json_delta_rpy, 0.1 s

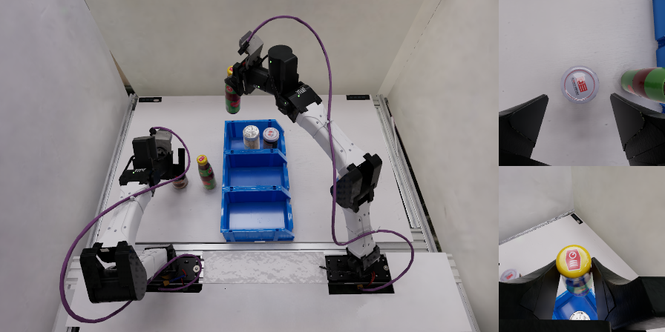R 479 86 388, 60 80 -9, 80 -60 3, 39. L 309 312 140, 71 -5 -70, -8 -100 -1, 87. Camera -167 20 950, 51 2 -86, 0 -100 -3

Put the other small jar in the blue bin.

{"right": {"grip": 0.00}, "left": {"position": {"x": -0.1, "y": 0.0, "z": -0.5}, "grip": 0.99}}
